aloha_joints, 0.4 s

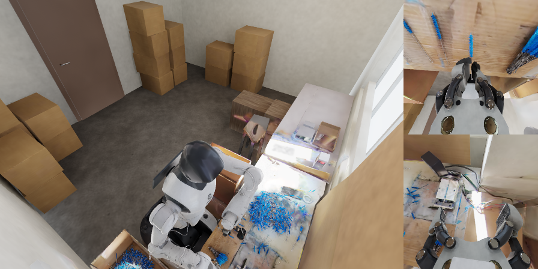R joints -89 -73 91 -126 -73 1 63, 463 -249 195, 82 12 -57, 14 -99 0, 120. L joints -15 -85 44 -105 -105 42 15, 263 36 50, 0 0 -100, 12 -99 0, 1. Camera 426 -495 1540, -41 59 -69, 82 58 0
[-0.260, -1.482, 0.762, -1.831, -1.837, 0.741, 0.253, 0.01, -1.549, -1.279, 1.594, -2.201, -1.276, 0.024, 1.095, 1.00]

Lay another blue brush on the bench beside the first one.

[-0.285, -1.507, 0.781, -1.801, -1.702, 0.741, 0.118, 0.00, -1.549, -1.279, 1.594, -2.201, -1.276, 0.024, 1.095, 1.00]
